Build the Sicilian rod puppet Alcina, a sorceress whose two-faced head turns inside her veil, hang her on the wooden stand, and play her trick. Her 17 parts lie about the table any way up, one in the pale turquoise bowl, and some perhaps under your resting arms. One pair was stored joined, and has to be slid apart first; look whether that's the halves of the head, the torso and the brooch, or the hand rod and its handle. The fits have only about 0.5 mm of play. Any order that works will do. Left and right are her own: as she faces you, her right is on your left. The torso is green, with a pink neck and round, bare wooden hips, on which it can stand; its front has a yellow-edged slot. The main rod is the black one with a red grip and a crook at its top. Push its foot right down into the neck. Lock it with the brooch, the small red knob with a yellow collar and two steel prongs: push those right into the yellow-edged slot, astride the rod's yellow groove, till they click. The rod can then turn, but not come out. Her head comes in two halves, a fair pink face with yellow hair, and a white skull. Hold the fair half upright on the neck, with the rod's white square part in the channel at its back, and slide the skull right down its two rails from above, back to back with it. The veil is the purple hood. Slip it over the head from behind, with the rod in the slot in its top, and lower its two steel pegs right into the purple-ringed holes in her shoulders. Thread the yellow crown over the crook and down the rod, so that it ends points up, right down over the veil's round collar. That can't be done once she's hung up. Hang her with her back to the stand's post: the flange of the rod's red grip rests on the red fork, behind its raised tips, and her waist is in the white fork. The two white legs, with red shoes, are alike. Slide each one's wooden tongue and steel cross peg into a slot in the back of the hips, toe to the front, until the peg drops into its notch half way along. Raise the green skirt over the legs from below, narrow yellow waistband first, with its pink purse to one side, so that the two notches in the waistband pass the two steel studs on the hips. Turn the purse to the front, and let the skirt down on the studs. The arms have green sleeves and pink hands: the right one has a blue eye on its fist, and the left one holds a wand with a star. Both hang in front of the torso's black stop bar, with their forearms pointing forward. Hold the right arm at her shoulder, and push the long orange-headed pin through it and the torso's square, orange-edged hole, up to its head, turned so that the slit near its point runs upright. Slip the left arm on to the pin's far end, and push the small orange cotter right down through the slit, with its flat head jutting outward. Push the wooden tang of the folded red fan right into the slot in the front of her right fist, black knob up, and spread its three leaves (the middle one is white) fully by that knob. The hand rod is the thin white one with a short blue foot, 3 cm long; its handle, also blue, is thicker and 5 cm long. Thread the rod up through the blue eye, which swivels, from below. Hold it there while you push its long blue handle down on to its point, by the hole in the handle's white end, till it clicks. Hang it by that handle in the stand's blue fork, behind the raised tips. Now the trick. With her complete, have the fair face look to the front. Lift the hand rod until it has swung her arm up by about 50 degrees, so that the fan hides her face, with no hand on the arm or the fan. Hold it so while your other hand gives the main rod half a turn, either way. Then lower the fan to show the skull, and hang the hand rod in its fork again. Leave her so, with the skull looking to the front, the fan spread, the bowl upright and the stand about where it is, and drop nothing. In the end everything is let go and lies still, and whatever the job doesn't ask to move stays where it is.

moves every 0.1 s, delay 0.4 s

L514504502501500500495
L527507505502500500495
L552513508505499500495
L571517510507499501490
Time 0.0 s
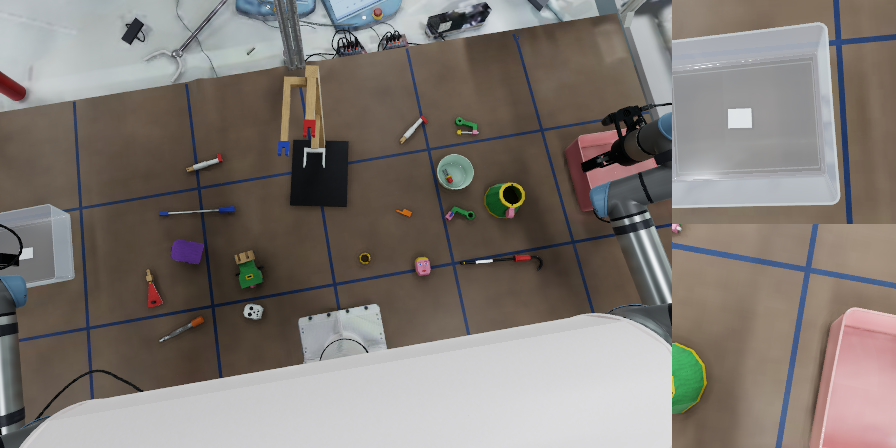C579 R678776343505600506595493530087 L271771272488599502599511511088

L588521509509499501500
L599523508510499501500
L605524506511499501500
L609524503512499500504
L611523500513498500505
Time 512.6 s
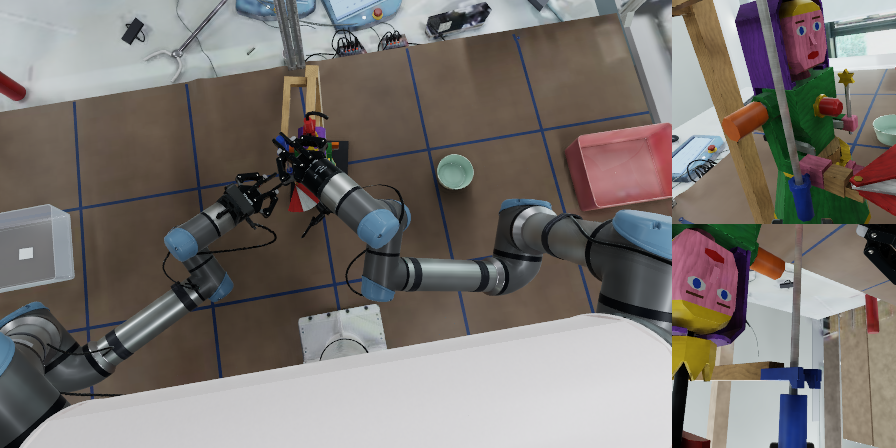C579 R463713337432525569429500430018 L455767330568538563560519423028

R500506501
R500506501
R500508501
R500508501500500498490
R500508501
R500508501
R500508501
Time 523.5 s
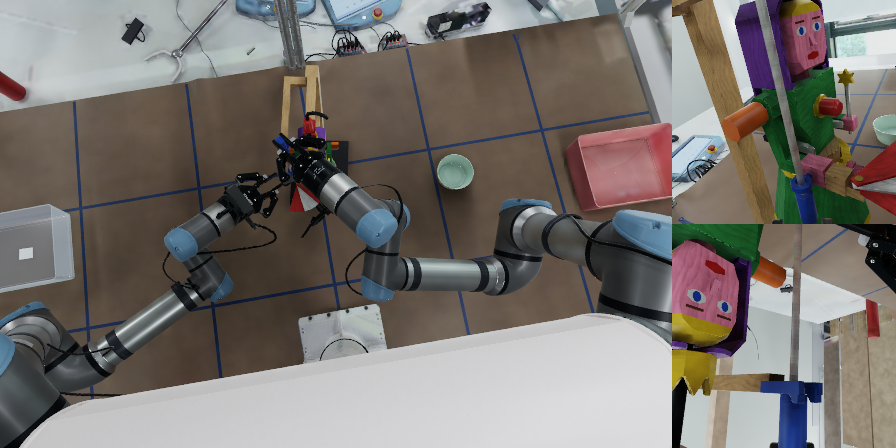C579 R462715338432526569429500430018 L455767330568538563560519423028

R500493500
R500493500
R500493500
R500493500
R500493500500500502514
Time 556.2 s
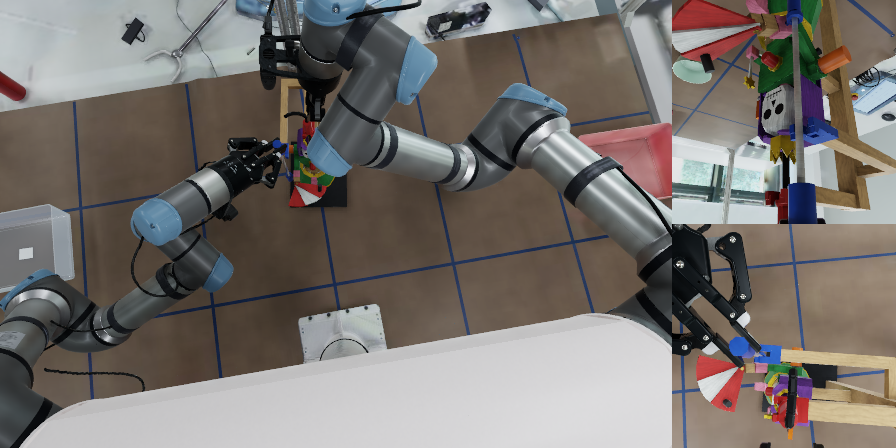C579 R482690344484599500495500600031 L465707332559549564427499568019

L500513508
L500512507
L500511505
L500510503
L500509502
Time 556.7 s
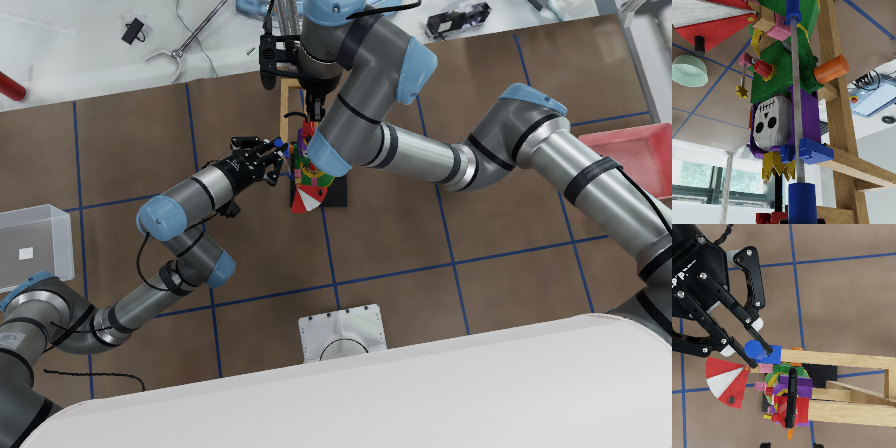C579 R482690344484599500495500600031 L465713335559549564427499568019

L500508501
L500507501
L500507500
L500506500
L500505500
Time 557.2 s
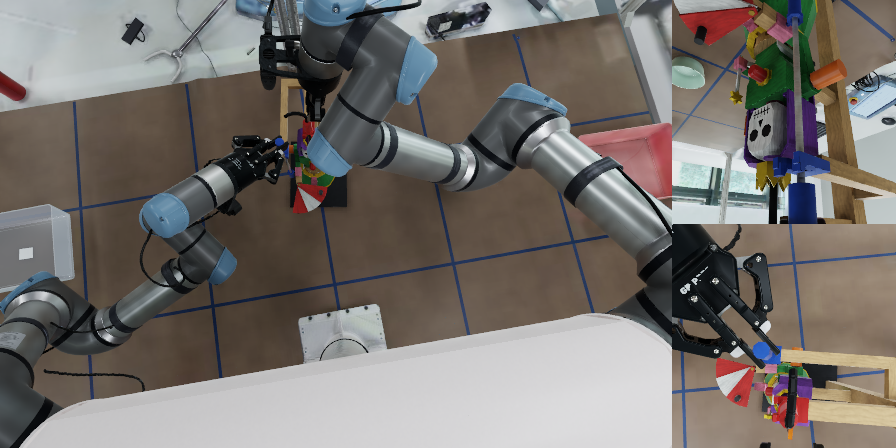C579 R482690344484599500495500600031 L465715336559549564427499568019

L500504500
L500503500
L500502499
hold
hold
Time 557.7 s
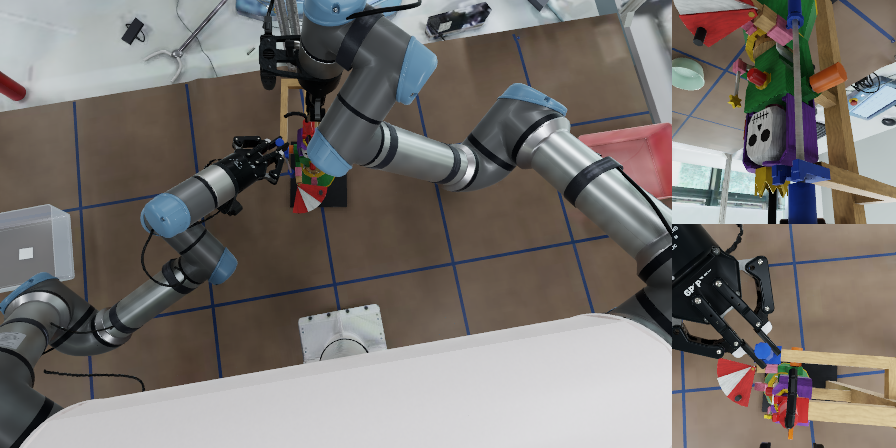C579 R482690344484599500495500600031 L465717336559549564427499568019

hold
hold
hold
hold
L500499500501500499514
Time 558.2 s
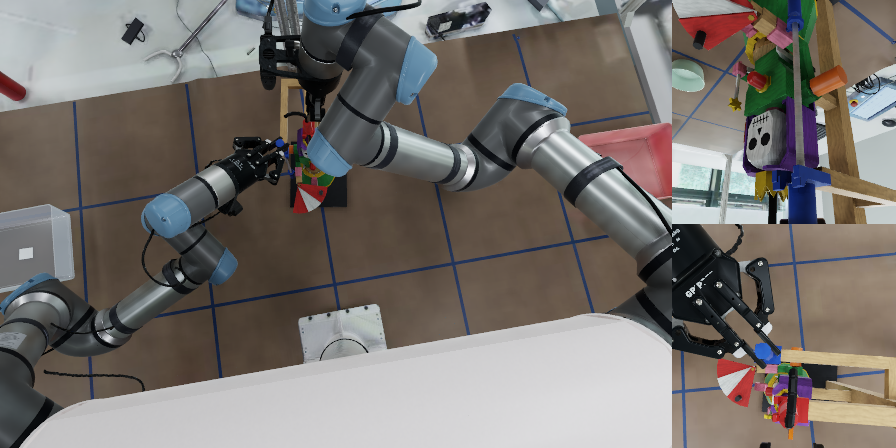C579 R482690344484599500495500600031 L465717336559550564427499568019

L500499500501500499514
L500499500501500499514
L500500501500500499514
L500500501500500500513
hold
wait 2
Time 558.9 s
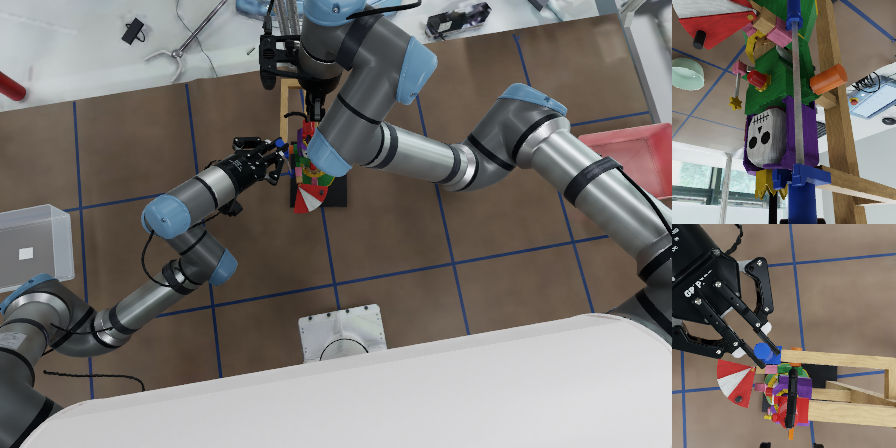C579 R482690344484599500495500600031 L465717336559549564427499568026

hold
hold
hold
hold
L496496495
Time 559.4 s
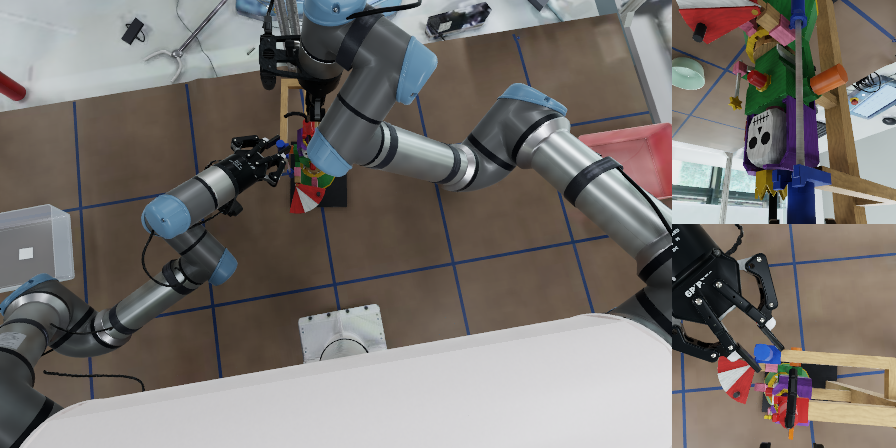C579 R482690344484599500495500600031 L465717336559549564427499568032

L491493490
L484487482
L478483476
L472478469
L467474464
L474479471
L481485479
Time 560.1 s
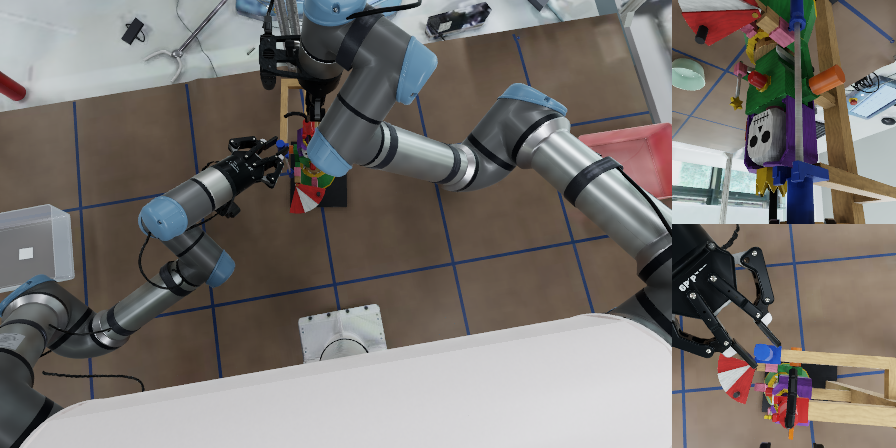C579 R482690344484599500495500600031 L463716334559549564427499568032

L489491488
L494495493
L497498496
L499499498
hold
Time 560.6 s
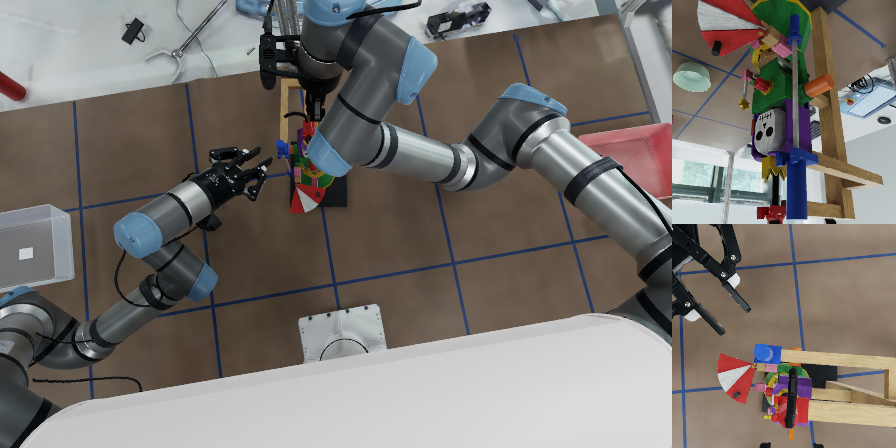C579 R482690344484599500495500600031 L456710327559549564427499569032

hold
hold
hold
hold
hold
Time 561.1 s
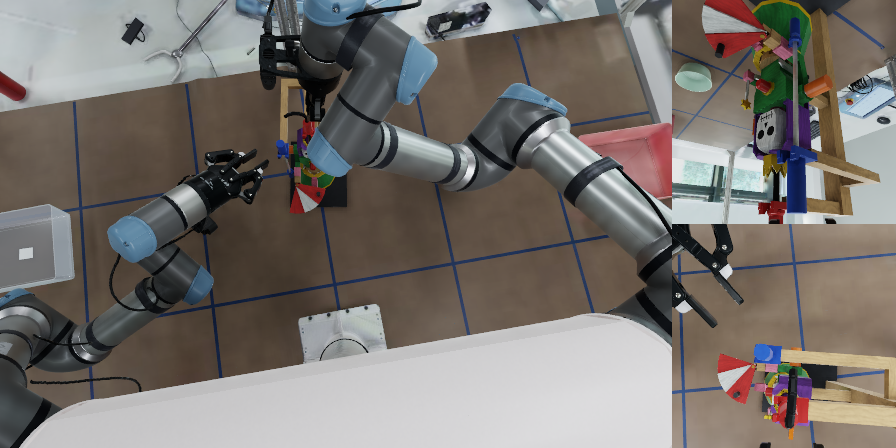C579 R482690344484599500495500600031 L454708325559549564427499568032

hold
hold
hold
hold
hold
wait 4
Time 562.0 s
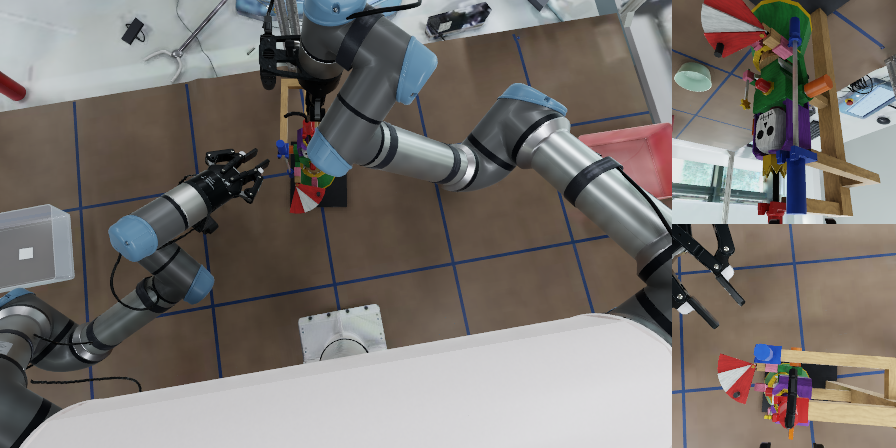C579 R482690344484599500495500600031 L455709325559549564427499568032

hold
hold
hold
hold
hold
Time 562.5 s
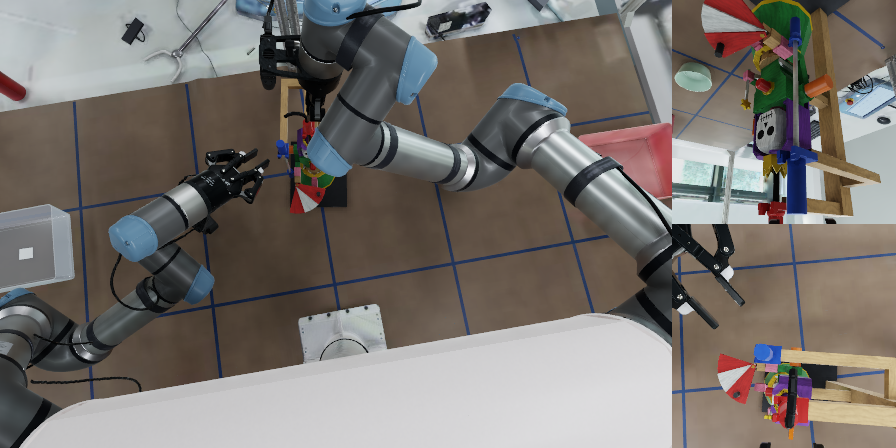C579 R482690344484599500495500600031 L455709325559549564427499568032

done
